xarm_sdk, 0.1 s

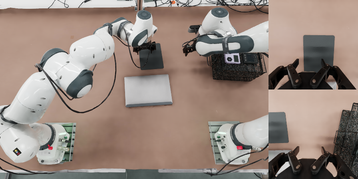R 489 -331 124, 0 0 -100, 3 -100 0, 88. L 550 -30 53, 1 -6 -100, 6 -100 6, 88. Camera -48 35 1022, 32 1 -95, -1 -100 -1
right.set_servo_cartesian([488.8, -331.5, 124.2, -179.8, -0.1, 1.6])
right.set_gripper_position(850)
left.set_servo_cartesian([550.1, -29.8, 53.3, 176.5, -0.3, 3.5])
left.set_gripper_position(850)

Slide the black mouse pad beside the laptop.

right.set_servo_cartesian([502.1, -297.3, 116.8, -180.3, 0.2, 2.1])
left.set_servo_cartesian([542.1, 17.3, 76.2, 177.3, -3.0, 3.5])
